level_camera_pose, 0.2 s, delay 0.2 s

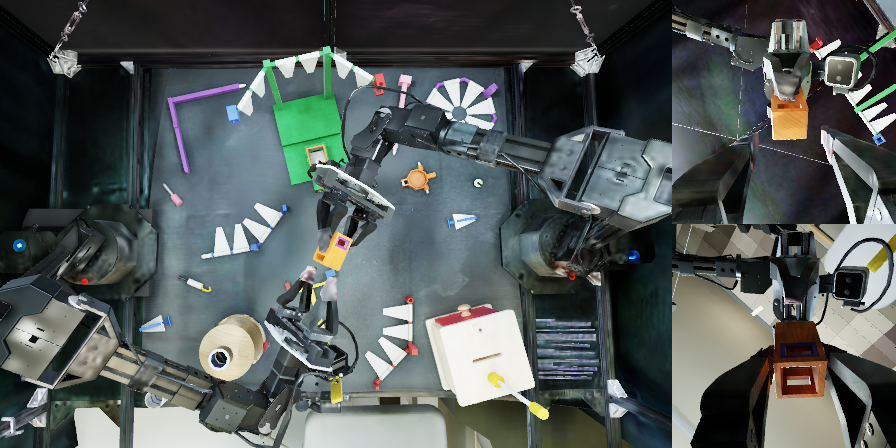R 8 594 14, -42 2 -91, 72 61 -32, 32. L -12 594 -29, 41 -1 91, -55 79 26, 49. Camera 857, 2 100 9, 100 -2 0
R502648253458502409572561468032 L497649243541499591445579526049

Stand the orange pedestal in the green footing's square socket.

R502648253459502409572561468000 L498649246540499591444579526049
